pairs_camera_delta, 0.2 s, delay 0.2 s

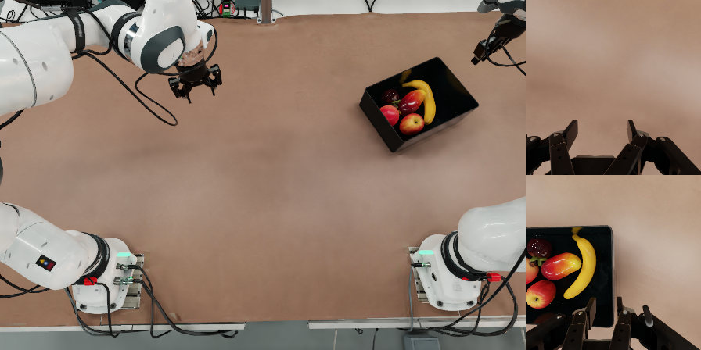R 694 -373 1000, -4 37 93, 90 -40 20, 32. L -183 -234 929, 1 35 94, 94 -32 11, 70. Camera 1034, -1 -34 -94

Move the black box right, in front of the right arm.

done
